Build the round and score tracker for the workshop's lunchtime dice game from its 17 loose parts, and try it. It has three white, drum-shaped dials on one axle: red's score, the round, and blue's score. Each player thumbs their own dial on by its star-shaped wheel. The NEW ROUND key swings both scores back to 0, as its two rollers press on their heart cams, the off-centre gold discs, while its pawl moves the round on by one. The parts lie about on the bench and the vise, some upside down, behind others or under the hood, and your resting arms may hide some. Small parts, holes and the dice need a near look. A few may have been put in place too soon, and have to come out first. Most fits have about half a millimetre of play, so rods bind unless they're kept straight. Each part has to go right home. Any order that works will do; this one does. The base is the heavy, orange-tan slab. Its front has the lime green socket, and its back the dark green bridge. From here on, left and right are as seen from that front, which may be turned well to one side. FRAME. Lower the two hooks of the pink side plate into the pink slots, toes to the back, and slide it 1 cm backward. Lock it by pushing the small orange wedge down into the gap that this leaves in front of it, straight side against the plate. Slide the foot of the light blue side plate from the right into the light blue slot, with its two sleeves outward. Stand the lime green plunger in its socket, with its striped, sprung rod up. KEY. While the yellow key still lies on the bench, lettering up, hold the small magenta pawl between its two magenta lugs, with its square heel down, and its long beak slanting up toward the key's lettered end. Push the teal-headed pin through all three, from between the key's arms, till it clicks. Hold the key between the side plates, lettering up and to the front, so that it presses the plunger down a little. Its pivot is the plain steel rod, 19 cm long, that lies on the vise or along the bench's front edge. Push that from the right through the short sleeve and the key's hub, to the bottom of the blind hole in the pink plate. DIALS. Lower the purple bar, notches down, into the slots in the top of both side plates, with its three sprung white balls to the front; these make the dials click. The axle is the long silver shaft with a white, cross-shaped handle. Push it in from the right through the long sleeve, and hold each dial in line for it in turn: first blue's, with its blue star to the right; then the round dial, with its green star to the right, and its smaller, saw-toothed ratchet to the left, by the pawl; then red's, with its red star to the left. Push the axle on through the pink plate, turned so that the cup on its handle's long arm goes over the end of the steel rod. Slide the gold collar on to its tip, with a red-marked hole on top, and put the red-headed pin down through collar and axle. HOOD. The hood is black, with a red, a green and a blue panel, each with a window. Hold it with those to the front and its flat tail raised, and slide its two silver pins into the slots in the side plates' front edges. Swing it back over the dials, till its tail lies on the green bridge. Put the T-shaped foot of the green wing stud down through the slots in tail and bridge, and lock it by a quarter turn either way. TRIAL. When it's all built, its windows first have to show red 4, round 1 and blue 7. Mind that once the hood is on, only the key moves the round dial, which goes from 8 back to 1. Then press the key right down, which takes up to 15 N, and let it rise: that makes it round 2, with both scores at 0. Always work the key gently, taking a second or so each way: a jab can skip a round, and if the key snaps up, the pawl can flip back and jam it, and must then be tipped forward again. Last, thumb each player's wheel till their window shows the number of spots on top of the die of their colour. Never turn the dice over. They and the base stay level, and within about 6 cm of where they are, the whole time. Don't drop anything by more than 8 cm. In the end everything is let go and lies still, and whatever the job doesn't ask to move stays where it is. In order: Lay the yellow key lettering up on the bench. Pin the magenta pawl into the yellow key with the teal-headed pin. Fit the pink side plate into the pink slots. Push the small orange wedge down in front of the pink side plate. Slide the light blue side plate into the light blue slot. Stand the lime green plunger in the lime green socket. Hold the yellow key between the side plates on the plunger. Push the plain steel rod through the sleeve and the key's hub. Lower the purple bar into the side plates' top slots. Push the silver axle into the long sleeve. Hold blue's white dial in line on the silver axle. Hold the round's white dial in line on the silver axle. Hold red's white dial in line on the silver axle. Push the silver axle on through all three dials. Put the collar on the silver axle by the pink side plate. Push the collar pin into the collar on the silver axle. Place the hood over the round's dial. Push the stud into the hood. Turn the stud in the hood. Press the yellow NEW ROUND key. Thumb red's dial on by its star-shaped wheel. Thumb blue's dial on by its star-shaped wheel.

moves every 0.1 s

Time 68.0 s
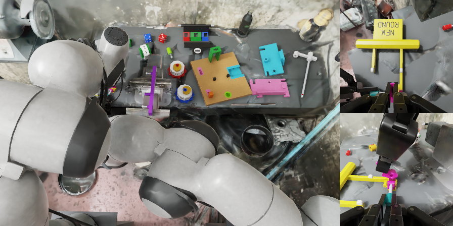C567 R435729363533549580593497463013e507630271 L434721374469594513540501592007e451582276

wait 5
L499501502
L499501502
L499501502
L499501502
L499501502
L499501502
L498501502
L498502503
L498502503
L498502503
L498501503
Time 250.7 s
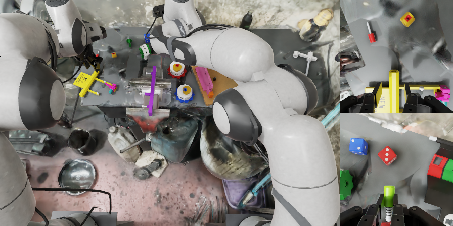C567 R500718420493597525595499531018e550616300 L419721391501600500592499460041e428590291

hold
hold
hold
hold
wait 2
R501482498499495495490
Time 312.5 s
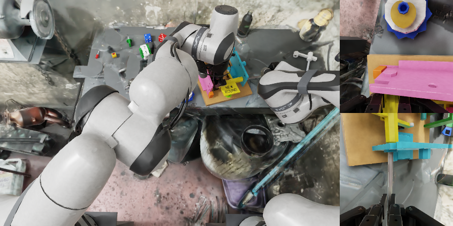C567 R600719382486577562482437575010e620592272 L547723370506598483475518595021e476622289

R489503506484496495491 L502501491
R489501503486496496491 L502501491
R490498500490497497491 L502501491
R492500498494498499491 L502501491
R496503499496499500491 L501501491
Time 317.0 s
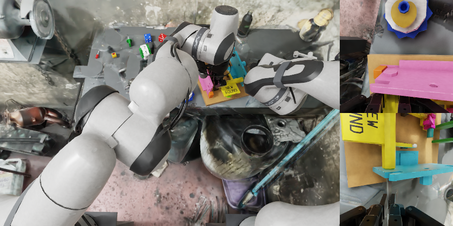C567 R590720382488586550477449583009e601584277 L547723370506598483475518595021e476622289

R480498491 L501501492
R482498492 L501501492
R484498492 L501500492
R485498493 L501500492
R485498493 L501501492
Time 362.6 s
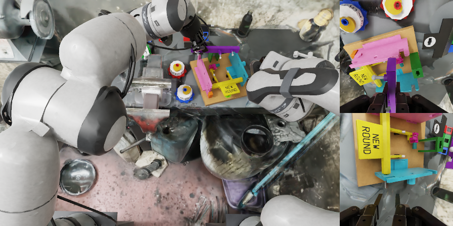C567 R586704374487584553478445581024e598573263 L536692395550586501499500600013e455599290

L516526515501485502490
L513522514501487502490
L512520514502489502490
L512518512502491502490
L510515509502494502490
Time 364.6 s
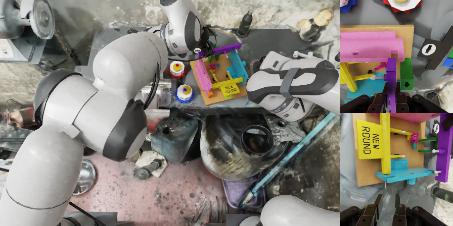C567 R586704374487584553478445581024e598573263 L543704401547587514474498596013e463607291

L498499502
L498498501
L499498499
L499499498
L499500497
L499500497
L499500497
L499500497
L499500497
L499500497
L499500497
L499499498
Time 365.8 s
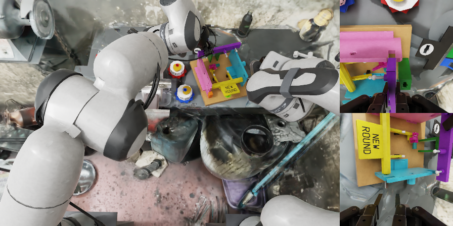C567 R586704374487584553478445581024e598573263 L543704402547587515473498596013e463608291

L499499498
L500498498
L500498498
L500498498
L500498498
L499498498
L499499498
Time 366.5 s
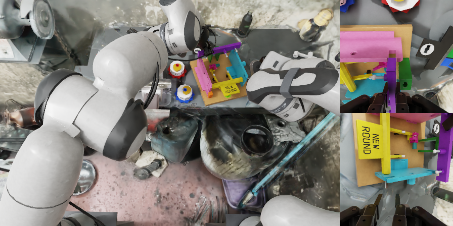C567 R586704374487584553478445581024e598573263 L543704402547587514474498596013e463608291

hold
hold
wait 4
L500502501500499500490
L501504500499498499490
L501506500
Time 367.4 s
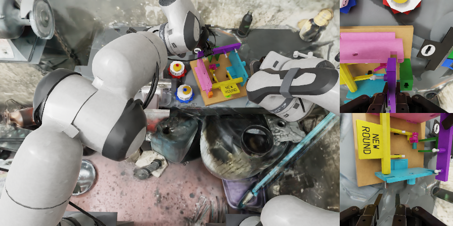C567 R586704374487584553478445581024e598573263 L542705401547587514474499596013e463607291

L501506501
L501505502
L501503503
L501503504
L502502504
L502502504
L502502504
L501502504
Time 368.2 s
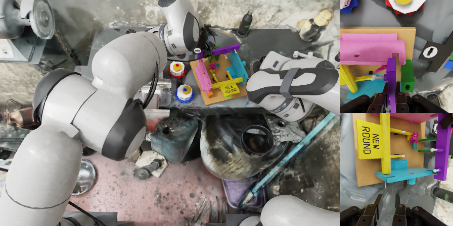C567 R586704374487584553478445581024e598573263 L542705401547587513473500596013e463607291

L501502504
L501502503
L501502503
L502501502
L502500502
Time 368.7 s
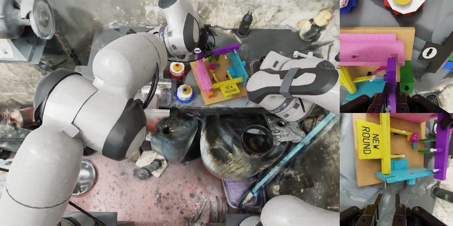C567 R586704374487584553478445581024e598573263 L542706401547587514472499596013e463607291

L502500502
L501499502
hold
hold
hold
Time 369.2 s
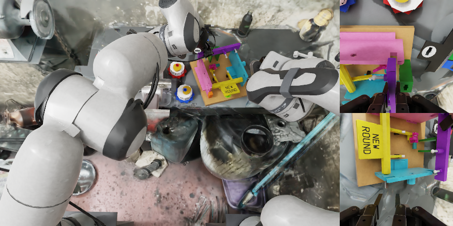C567 R586704374487584553478445581024e598573263 L543706402548587514472499596013e463608291

hold
L500502499
L499503499
L500504499
L500504500
L500504500
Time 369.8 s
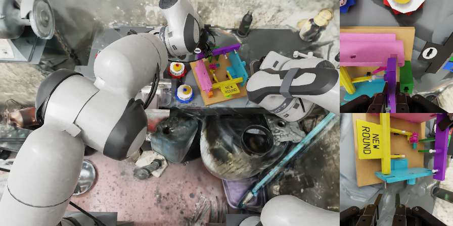C567 R586704374487584553478445581024e598573263 L542707401547587514472500596013e463608292

L500504500
L500505500
L500507500
L500507500
L500508501
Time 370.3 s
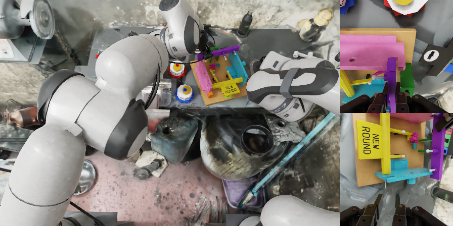C567 R586704374487584553478445581024e598573263 L543709401547587514472500596013e463609292

L500508501
L499510501
L499513501
L499515501
L499517500
L498520500
L498522500
L500500500500500500490
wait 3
L498499500
L496498500501502501490
L496498500
L496498500
L496498500
L496498500
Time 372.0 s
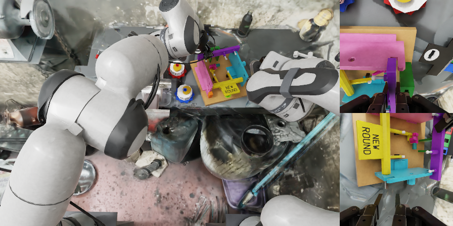C567 R586704374487584553478445581024e598573263 L543709402548587514471500596013e463610292

L496498500
L496499500
L497499499
L497499499
L497499499
L497499499
L497499499
L497499499
L498499499
L498499499
L498499499
L498499499
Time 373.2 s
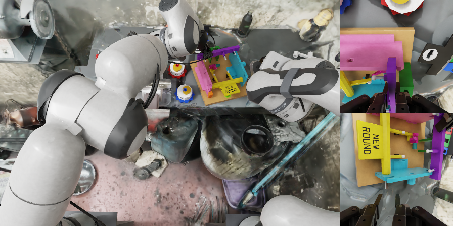C567 R586704374487584553478445581024e598573263 L543709402548587514473499596013e463610292

L498499499
L499499498
L499501498
L500502498
L500502497
L500503497
L500503497
L500503497
L500502497
L500504497
L500505497
L501507498
L500508498
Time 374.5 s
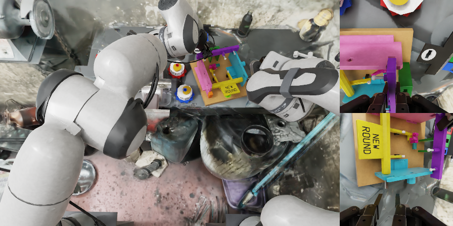C567 R586704374487584553478445581024e598573263 L542708402547587514473499596013e463609292

L500509498
L500509499
L500511500
L503509501
L504510502
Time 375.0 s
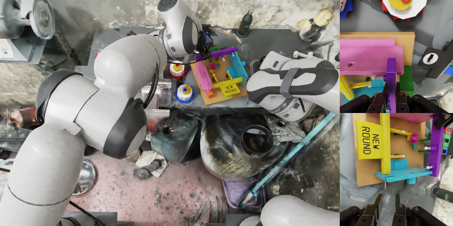C567 R586704374487584553478445581024e598573263 L541710401547587514473500596013e463609292

L504512502
L504515502
L504517502
L504519502
L504521502
L504524502
L504526502
L504526502
L504526502
L504526502
L504525502
L504525502
L504525502
L504525502
L504525502
L504525502
L504525502
L504522502
L504519502
L504516503
L504513503
L504510503
L504507503
L504504504
L504504504
L505504503
L505504503
L506504502
L506504502
L506504501
L505504500
L504504500
L504504499
L503504500
L502504500
L502504501
L502504502
L502504503
L502504503
L503504504
L504504504
L504504503
L504504502
L504506502
L504508502
L504510502
L504512502
L504514502
L504517502
L504519502
L504521502
L504523502
L504525502
L504525502
L504525502
L504525502
L504525502
L504525502
L504525502
L504525502
L504525502
L504522502
L504519502
L504518502
L504515502
L504512502
L504511502
L504508502
L504505502
L504505502
L504502502
L504499502
L504498502
L504495502
L504492502
L504491502
L504488502
L504486502
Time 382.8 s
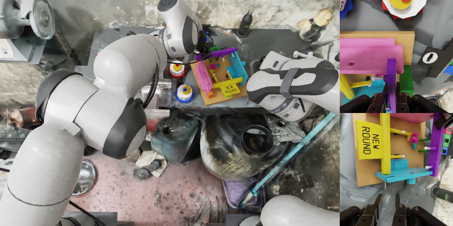C567 R586704374487584553478445581024e598573263 L541709401547587514473499596013e463609292

L504487501
L503490501
L503493501
L503495501
L504495502
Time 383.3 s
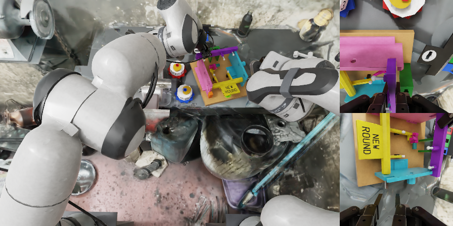C567 R586704374487584553478445581024e598573263 L541707401547587514473499596013e462608292

L504495502
L504495502
L504496502
L504497502
L504499502
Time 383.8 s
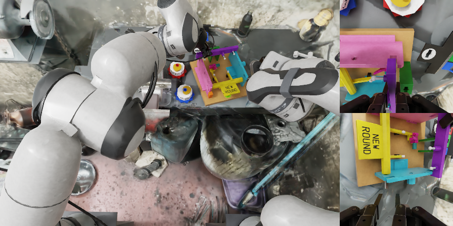C567 R586704374487584553478445581024e598573263 L541706401547587514473499596013e462607291

L503500502
L502501501
L502502501
L502502501
L502502501
L502502501
L502502501
L502502501
L501502501
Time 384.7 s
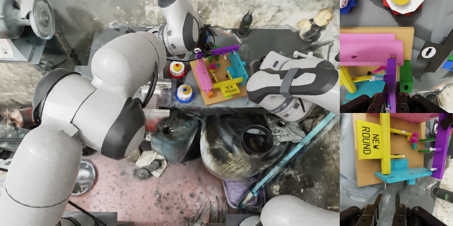C567 R586704374487584553478445581024e598573263 L542706401547587514473499596013e462607292

L501502501
L500502501
hold
hold
hold
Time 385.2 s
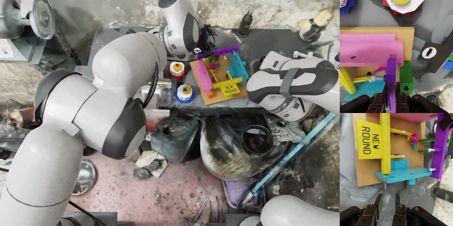C567 R586704374487584553478445581024e598573263 L542706401547587514473499596013e463608292

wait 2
L500498500501500498490
L501497500502500496490
L501496500503500493490
L501495499504501491490
L499498498503501493490
L497500497502500495490
L497499497502500497490
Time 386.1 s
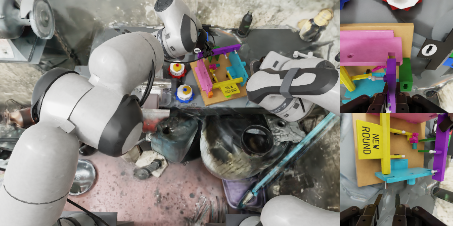C567 R586704374487584553478445581024e598573263 L543707402552584515474499596013e461608293

L498498497502500497490
L499497496501500497490
L498497497
L497497497
L497497497
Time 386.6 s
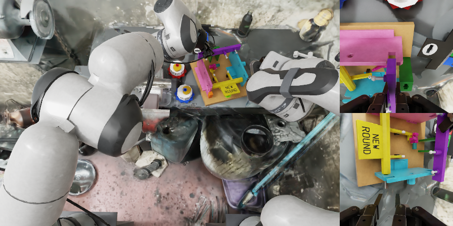C567 R586704374487584553478445581024e598573263 L543707402553583515474499596013e461608293

L497497497
L498497496
L498497497
L499497497
L499498498
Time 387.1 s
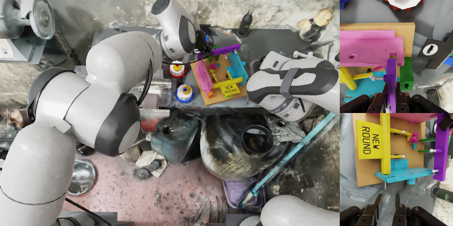C567 R586704374487584553478445581024e598573263 L543706401554582516474499596013e460607293

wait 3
L501501502
L501501502
L501500502
L501500502
L501500502
L501500502
L501500502
L501500502
L501500502
L501501502
L501501502
hold
L501502502
L501503503
L501504503
L501504503
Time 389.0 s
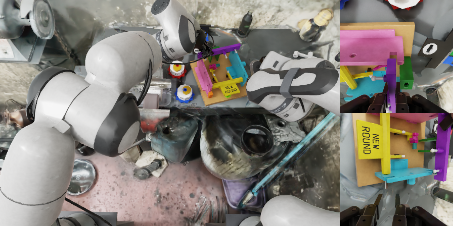C567 R586704374487584553478445581024e598573263 L543706402555582516474499596013e460606292

L501503502
L501502501
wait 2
L500503500
L500504500
L500505500
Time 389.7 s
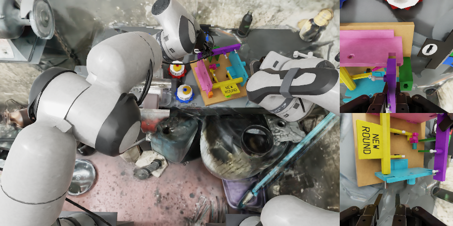C567 R586704374487584553478445581024e598573263 L543707402554582516474499596013e460607293

L500505500
L500505500
L500504500
L500505500
L500506500
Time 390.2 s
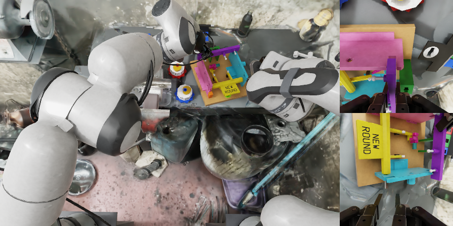C567 R586704374487584553478445581024e598573263 L543708402554583515474499596013e460608293

L500507500
L500508501
L501508501
L501508501
L501508501
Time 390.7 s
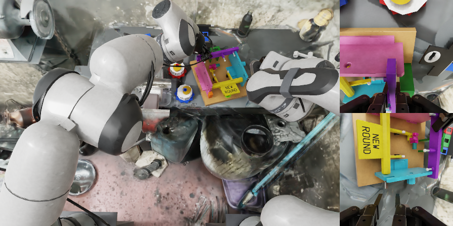C567 R586704374487584553478445581024e598573263 L542711402554583515473500596013e461610294

L502508501
L502507501
L502507501
L502507501
L501507501
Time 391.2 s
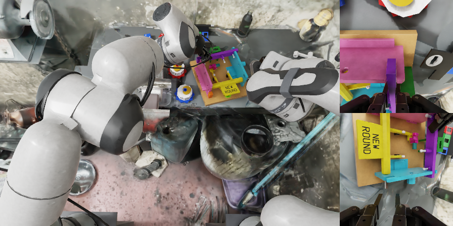C567 R586704374487584553478445581024e598573263 L543714402554583515473500596013e461611294

L501508501
L501508501
L500507501
L500507501
L500507500
L500507500
L500507500
L500507500
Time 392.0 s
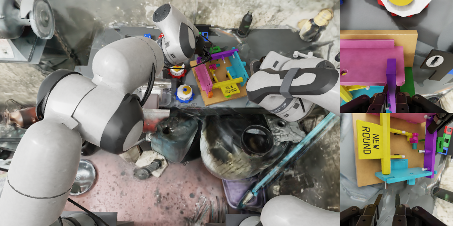C567 R586704374487584553478445581024e598573263 L543715402554583515473500596013e461612295

L500507500
L500500500
hold
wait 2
L500500500500500500514
L500500500500500500511
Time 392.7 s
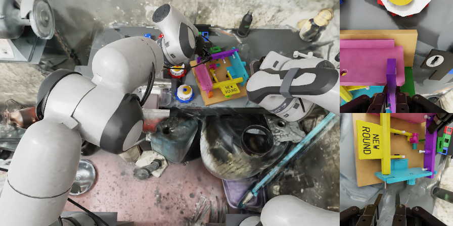C567 R586704374487584553478445581024e598573263 L543715402555582515473500596017e461612295

L500500500500500500511
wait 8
L499497499
L498496500
L492486498
L485477496
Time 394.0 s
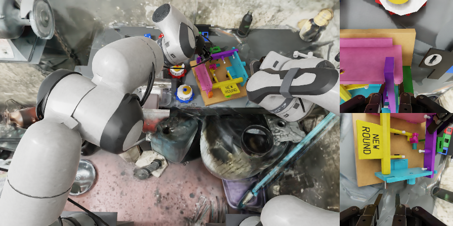C567 R586704374487584553478445581024e598573263 L543714403555582516473499596024e461611295

L481459493
L477444489
L479451489
L481466486497501502500
L484486484497501503500
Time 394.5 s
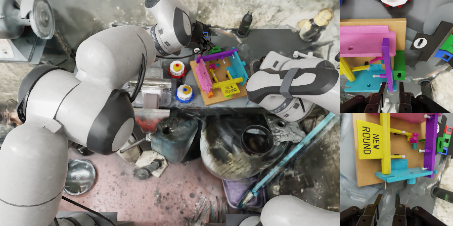C567 R586704374487584553478445581024e598573263 L540698404557580518473498596024e457603292

L487500485496500503500
L489505486497500503500
L490504488497500503500
L492500491498500503500
L494496494
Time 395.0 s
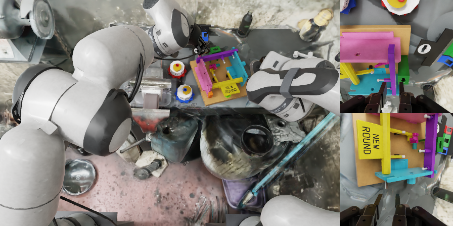C567 R586704374487584553478445581024e598573263 L538700401555582516473500596024e457601291

L496496496
L499497498
hold
L501502500
L501503501
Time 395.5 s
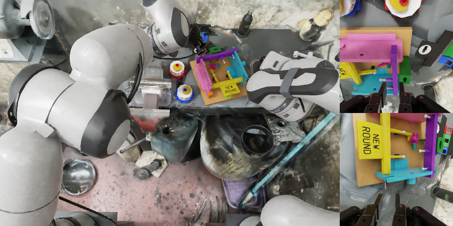C567 R586704374487584553478445581024e598573263 L537699400554583515473500596024e456599290

L501502502
L501501503
L501501503
L501501503
L501501503
L501501503
L501501503
L501501503
L501501503
L501501503
L501501503
L501501503
L501500502
hold
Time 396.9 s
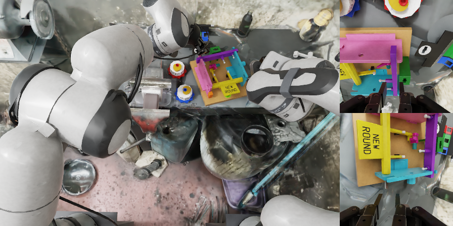C567 R586704374487584553478445581024e598573263 L537699400554583515473500596024e457600290

hold
hold
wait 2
Re501500500
R500500502500501501500e501501501
R500500504500503502500e502502502
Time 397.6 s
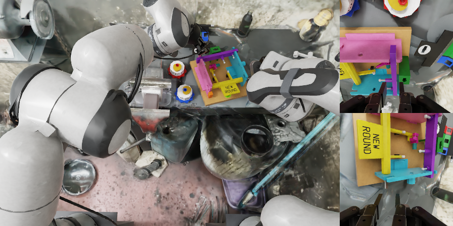C567 R586704374487584553478445581024e598573262 L537699401554583515473500596024e457600290

R500501506499505504500e502502504
R500501509499507506500e503504505
R501502512498509507500e504505507
R501504515497511509500e505507510
R501506518496512510500e506509513
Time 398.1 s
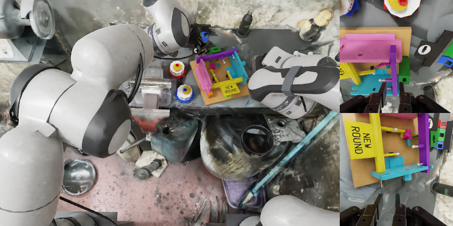C567 R587702376487584553488445583024e598574263 L537699401554583515473500596024e457600290

R500508520496513511500e507511515
R500510522496515512500e508512518
R501511523496516513500e509514519
R501513524495517513500e509515521
R503515525494518513500e508516522
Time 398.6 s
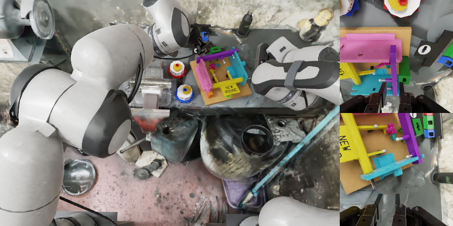C567 R589703382486584552511449585024e599576266 L537699401554583515473500596024e457600290

R505517526493519513500e508517523
R507519526493521513500e507518524
R508520526493522512500e506519525
R509522525493522512500e505520526
R511524525492523511500e504521527
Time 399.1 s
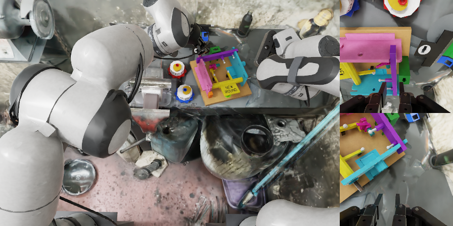C567 R593706389488586549540459582024e600579272 L537699401554583515473500596024e457600290

R513525524492524510500e503522527
R515527524492525509500e501522528
R517528523492525508500e500523528
R518530522492525507500e498524529
R520530522492526506500e497524529
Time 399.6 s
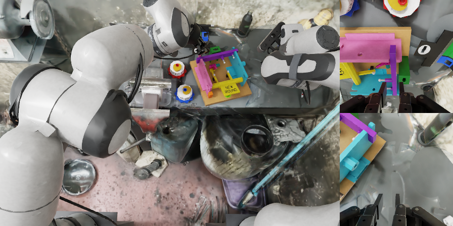C567 R601711396494590544568471568024e600584278 L537699401554583515473499596024e457600290

R521530521493526505500e496525529
R523530521493526503500e495525528
R524530520494526502500e493525528
R525529519494526501500e492526528
R526528518495526499500e491526527
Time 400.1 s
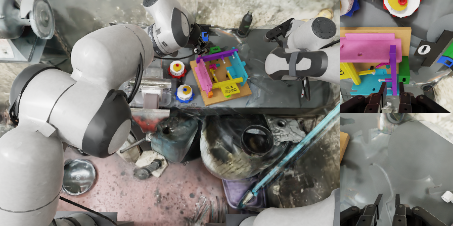C567 R611716401505593537588478543024e598589284 L537699401554583515473499596024e457600290

R526526518496526498500e490526526
R526524518497526497500e489525525
R526523517498525496500e488525525
R526521517499524495500e487525524
R525519517500522494500e486525523
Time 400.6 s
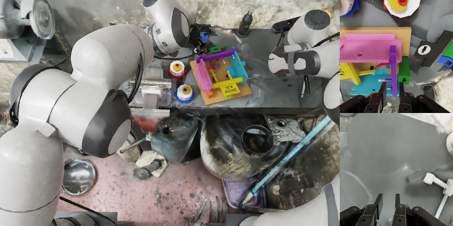C567 R623718406520593531596475512024e595594289 L537699401554583515473500596024e457600290

R524517517501521493500e486525522
R523515516502520493500e486524521
R521514516503519493500e486523520
R519513515503517493500e486523519
R517511515503515493500e487522518
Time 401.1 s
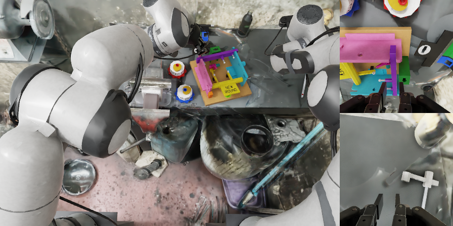C567 R633717410535589528594468486024e592598293 L537699401554583515473500596024e457600290

R515510514503514493500e487522517
R513510514503512493500e488521516
R510510513503510493500e488520515
R508511512502508494500e489519514
R505512510502507495500e490518512
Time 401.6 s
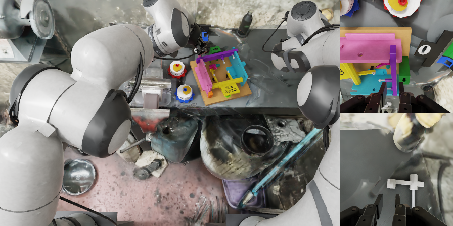C567 R639714413545585527588463470024e589601296 L537699401554583515473500596024e457600290

R503513508501505496500e492516511
R500514506500503496500e493515510
R498516505499501497500e494514509
R496517504
R495517503
